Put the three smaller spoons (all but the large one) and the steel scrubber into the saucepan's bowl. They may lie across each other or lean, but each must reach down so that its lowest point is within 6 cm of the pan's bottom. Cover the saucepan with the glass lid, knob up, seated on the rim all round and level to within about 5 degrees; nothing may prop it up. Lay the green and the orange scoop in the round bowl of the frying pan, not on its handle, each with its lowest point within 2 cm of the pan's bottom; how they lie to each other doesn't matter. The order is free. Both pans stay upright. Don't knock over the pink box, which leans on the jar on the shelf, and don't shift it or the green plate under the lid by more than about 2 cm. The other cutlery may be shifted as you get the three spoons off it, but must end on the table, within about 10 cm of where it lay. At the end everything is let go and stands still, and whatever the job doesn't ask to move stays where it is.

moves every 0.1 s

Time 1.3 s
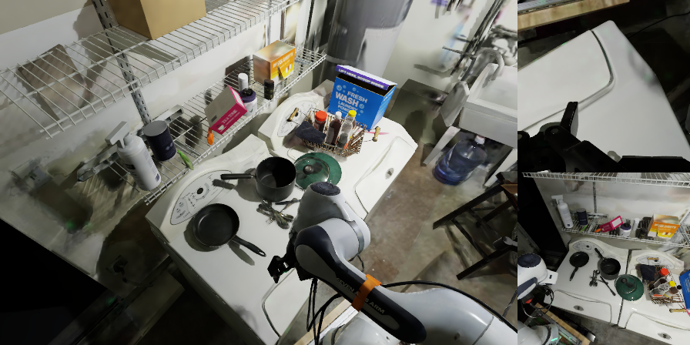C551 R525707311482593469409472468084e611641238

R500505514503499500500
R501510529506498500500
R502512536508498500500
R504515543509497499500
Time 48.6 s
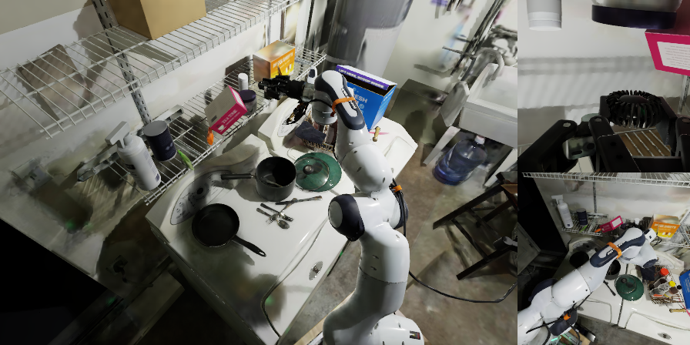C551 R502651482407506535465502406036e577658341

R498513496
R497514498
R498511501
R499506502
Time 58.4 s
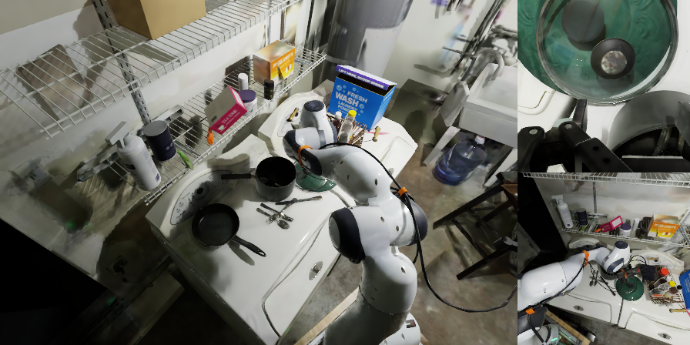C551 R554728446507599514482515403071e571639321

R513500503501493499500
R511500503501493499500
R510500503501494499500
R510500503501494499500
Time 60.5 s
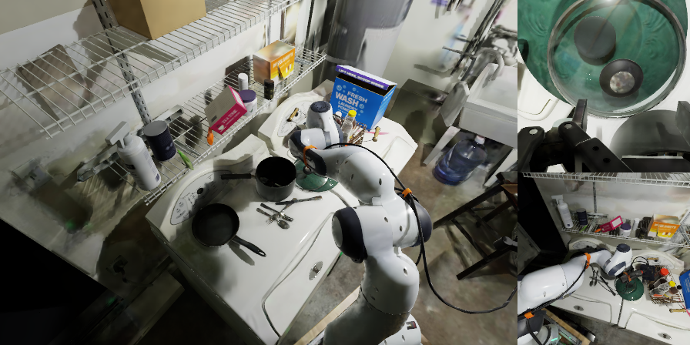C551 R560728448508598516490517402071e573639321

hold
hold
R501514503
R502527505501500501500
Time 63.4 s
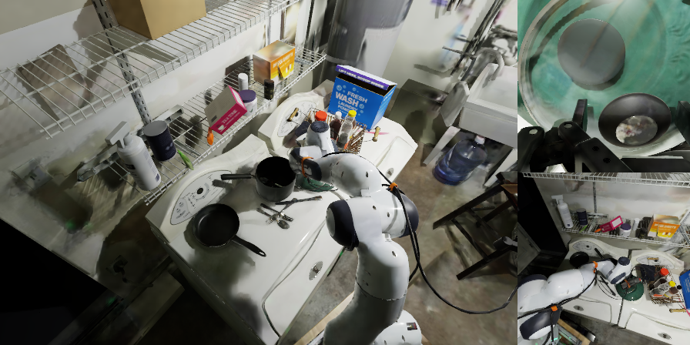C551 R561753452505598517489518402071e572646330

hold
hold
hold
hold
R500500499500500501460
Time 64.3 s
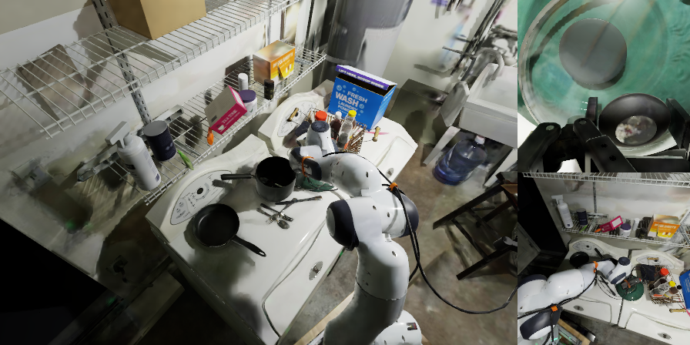C551 R561753452504598517489518402055e572646330

R500500499500500500460
R500500499500500500460
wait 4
R504488500
R507476501
R509462502
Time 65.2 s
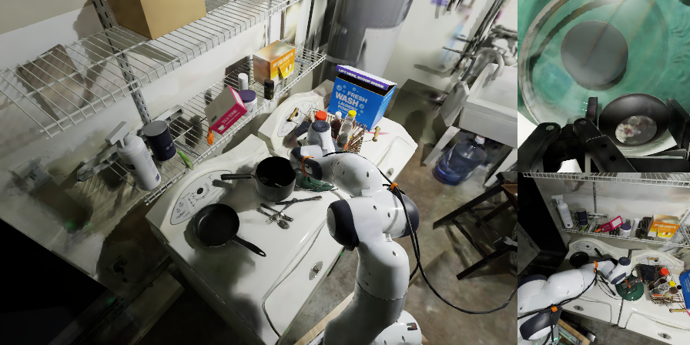C551 R562752453504598517489518402055e573646330

R510448501
R507433500
R503423498
R494419495
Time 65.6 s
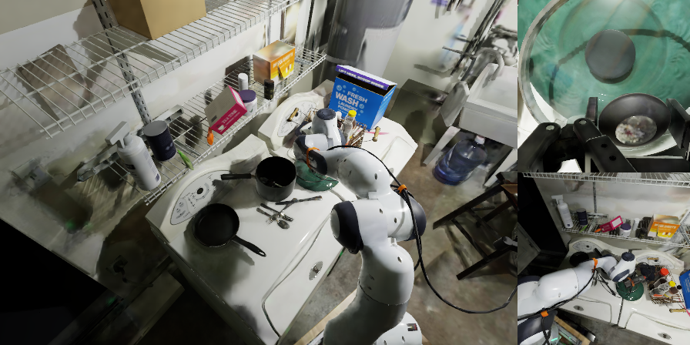C551 R564736454504598518489518402055e574643327

R486420493
R472442488497500503490
R462463485496500505490
R457481484495500506490
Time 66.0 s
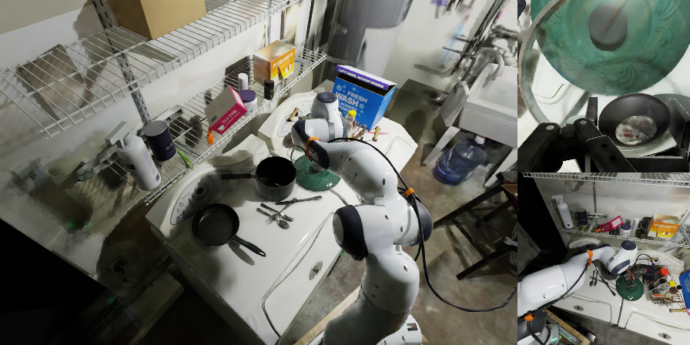C551 R557721451501599516490516402054e573640322

R455492483494501506490
R455496483494502506490
R456496484495503506490
R455496485495504506490
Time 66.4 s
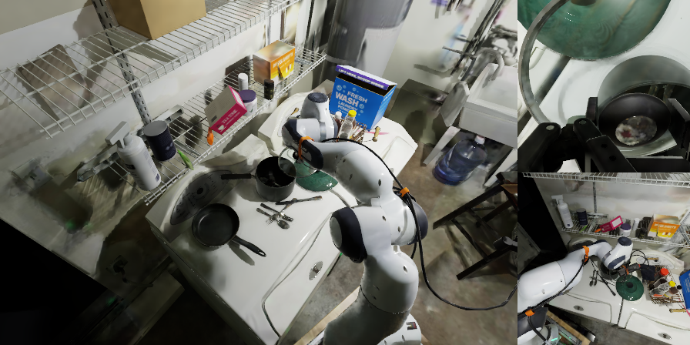C551 R543721445494599510491510401054e571640322

R455497484495504506490
R458498485495504505490
R470497489496504504490
R475497490497504503490
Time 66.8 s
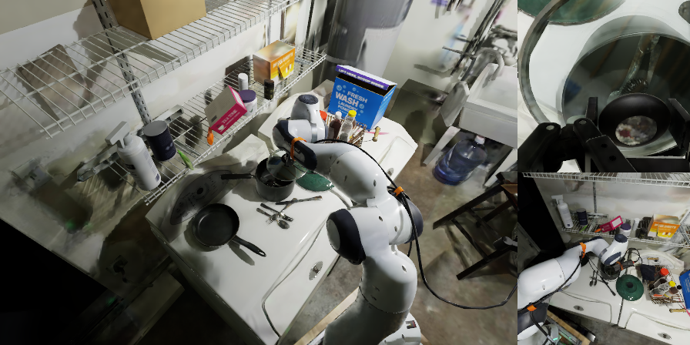C551 R531722441488599507491505401054e570640322

R479497492497504503490
R480496492497504502490
R481496492497503502490
R483496492497503502490
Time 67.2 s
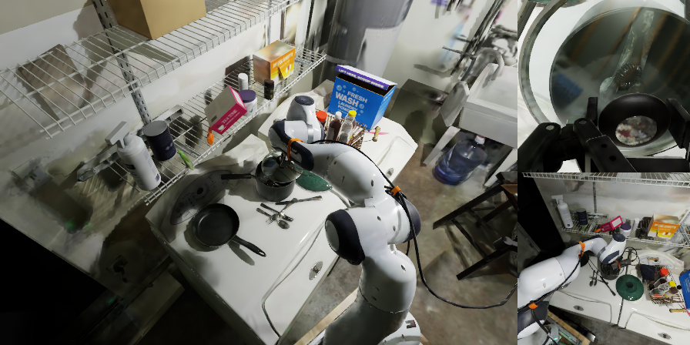C551 R526723439486599505490503401054e569640322

R486495493498503501490
R488495494498504501490
R489495495498504501490
R489495494498504501490
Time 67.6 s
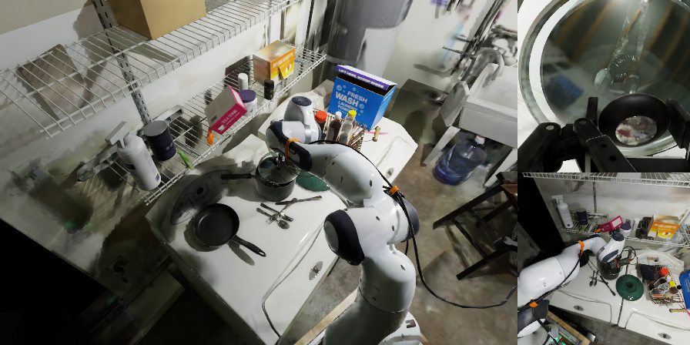C551 R523723438484599504490502400054e568640322

R489495495498504501490
R492495495498503500490
R495495496498503500490
R497494497499503500490
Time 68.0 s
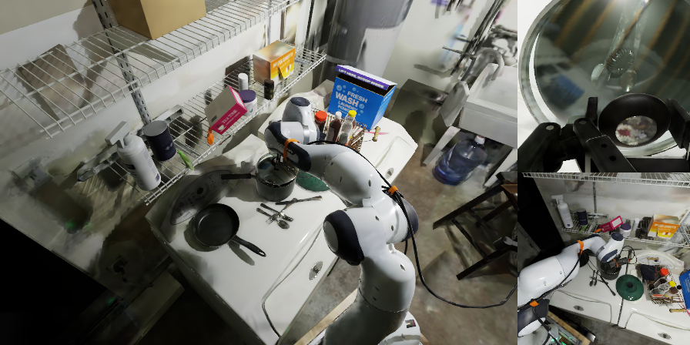C551 R521724437484599503490501400054e568640322

R498494498499504500490
R498494498499504500490
R498494498499504500490
R498494498
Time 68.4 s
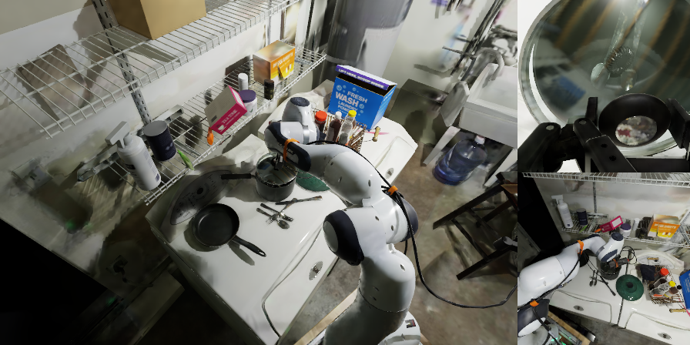C551 R520724437483599503488501401054e568640322

R499494498
R500494499
R501495499
R502497500
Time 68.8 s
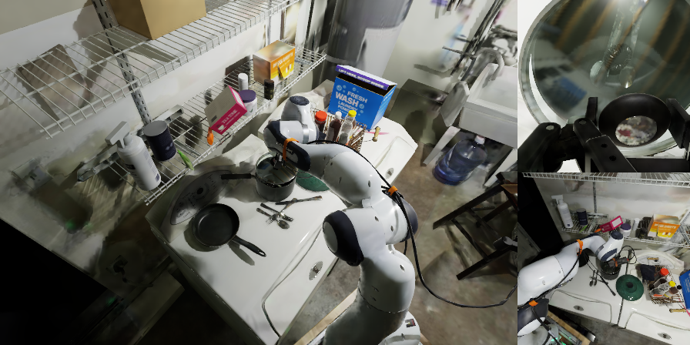C551 R520722437484599503487501401054e567640321

hold
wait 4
R499506500
R498510501500499501490
R498514501
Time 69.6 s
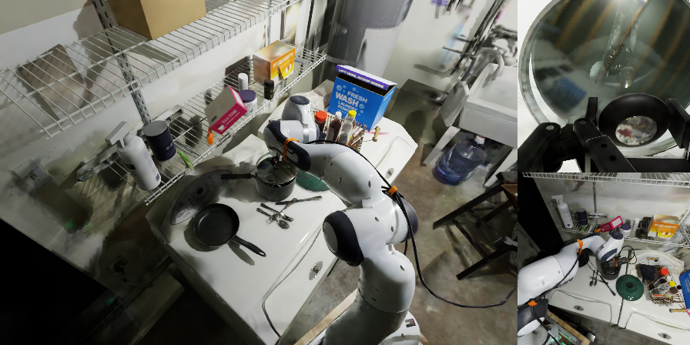C551 R520722436483599502487500401054e567640321

R498516502
R499515503
R498515504
R498514505
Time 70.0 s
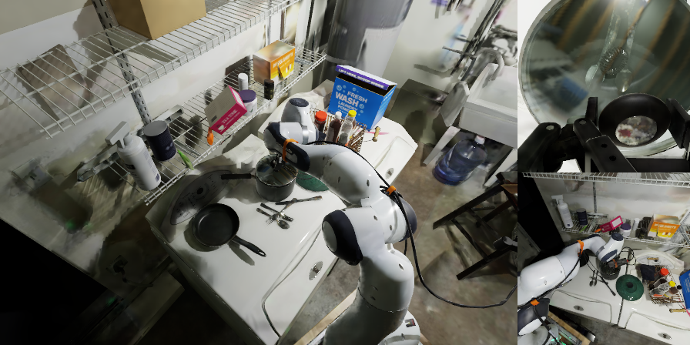C551 R520725436484599500486498401054e567640322

R498515506503499502490
R498513506503499502490
R499511506503499502490
R500508506503499501490
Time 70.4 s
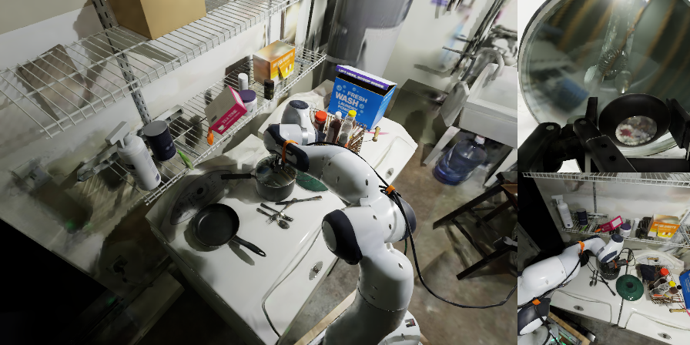C551 R520727435483599500486498401054e567641322

R500506506503498501490
R500506506503498501490
R500506506503498501490
R500505505503498501490
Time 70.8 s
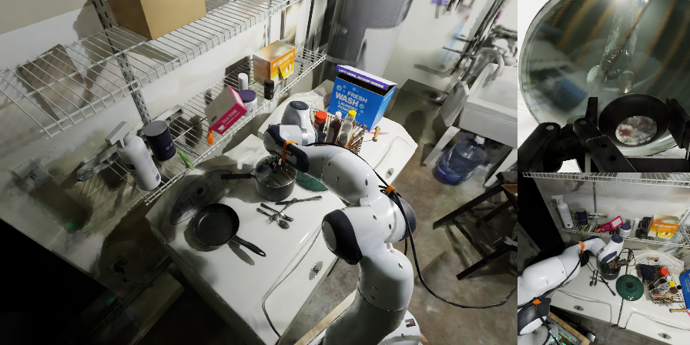C551 R519728436482598502487499401054e567641323

R500504503
R500502502
hold
hold
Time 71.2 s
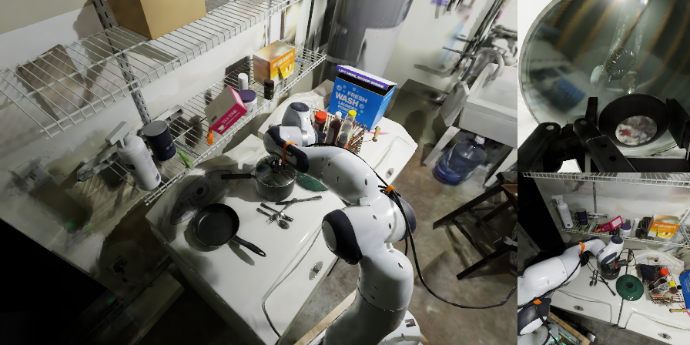C551 R520729437482598503488501401054e567641323

hold
hold
R500500499500500500520
R500500499500500500520
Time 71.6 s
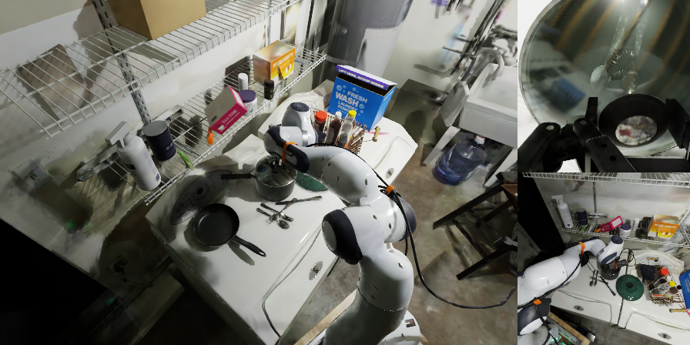C551 R520729437482598503488501401058e567641323

R500500499500500500520
R500500499499500500512
hold
hold
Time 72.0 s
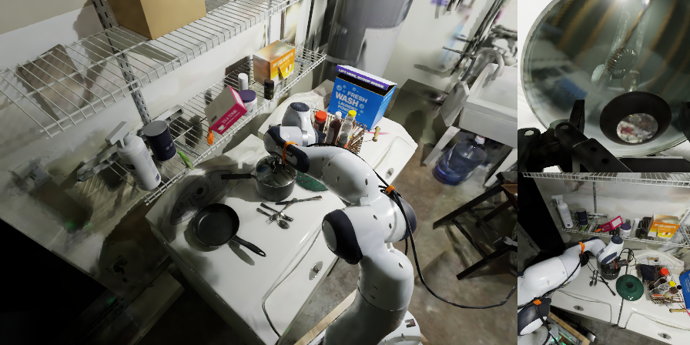C551 R519729438482598503488501401074e567641323

hold
hold
hold
hold
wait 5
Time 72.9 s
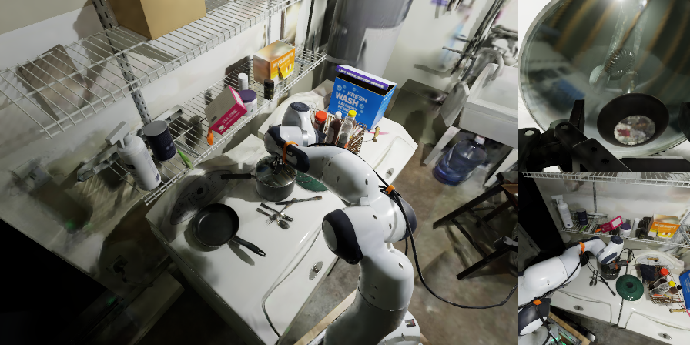C551 R520729437482598503488500401074e567641323

hold
hold
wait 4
R498483500
R497465499
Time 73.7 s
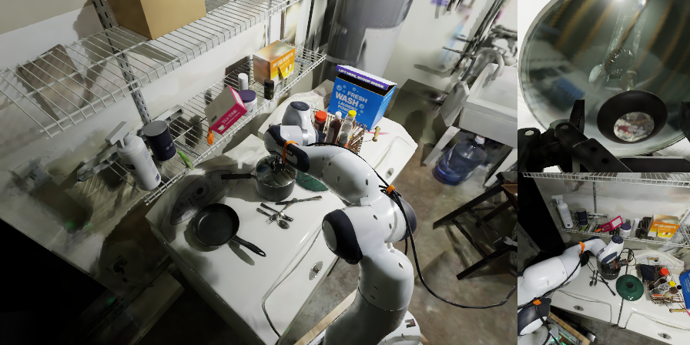C551 R519727437482598502488500401074e567641322

R480455491501505501500
R464451483502510502500
R455460476502513502493
R453470472502513502493
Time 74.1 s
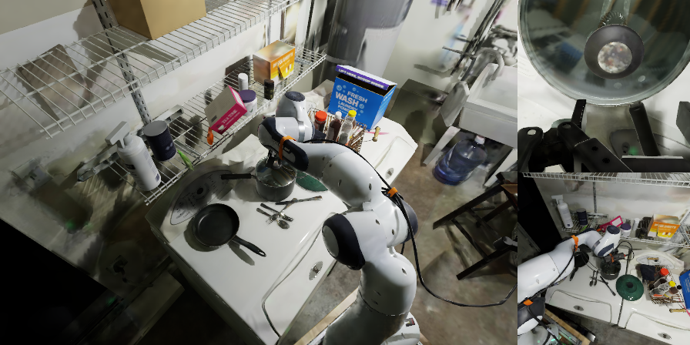C551 R509714434479598505481501402070e566639319

R457478472502513502495
R473489479501510501500
R476491481502510501500
R474490482503511501500
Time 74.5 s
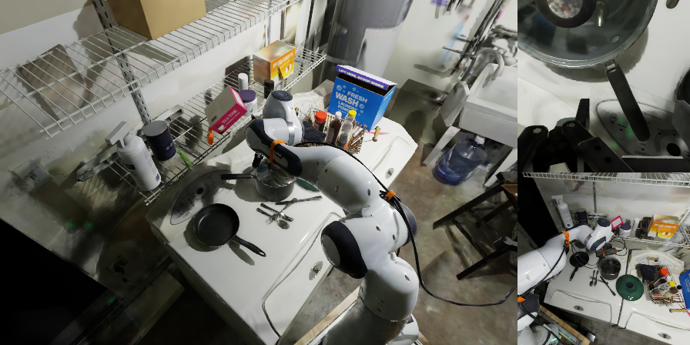C551 R498708428477597506473500404067e564637315

R468487481504513502500
R474489484504510501500
R474488483504510501493
R473488483505511501493
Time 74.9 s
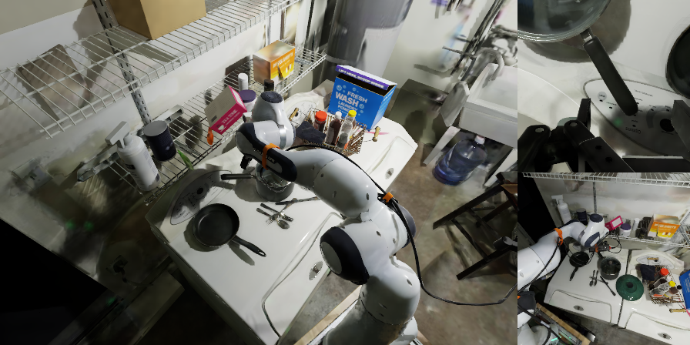C551 R488704423475596508465499406063e563635312

R469487482505513501495
R477490485505510500500
R476489485505510500500
R475488485506511500500
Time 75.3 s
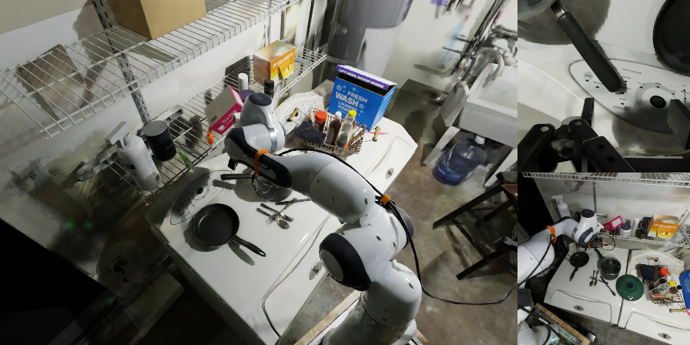C551 R478700417473596511457498410060e561634309

R470486484506512500500
R477490487505509499500
R474488487505509500493
R472485489505510500493
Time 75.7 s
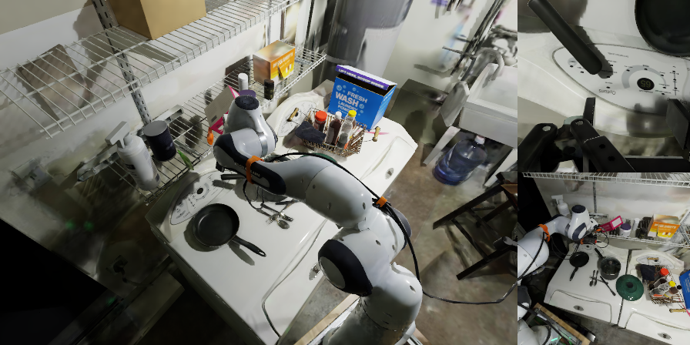C551 R469697412473595514450499413055e560634307

R467482489506511501500
R474485492506508500500
R472483493506509501500
R470481495505510501500
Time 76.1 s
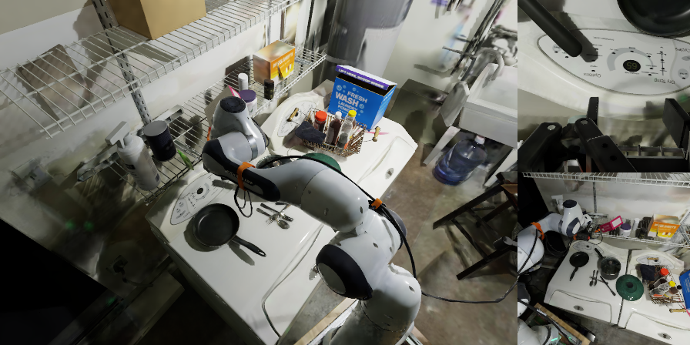C551 R460692407473595517444499417053e558634305

R465477495506512501500
R471482498505509501500
R462477498505512501492
R455470499504516502492
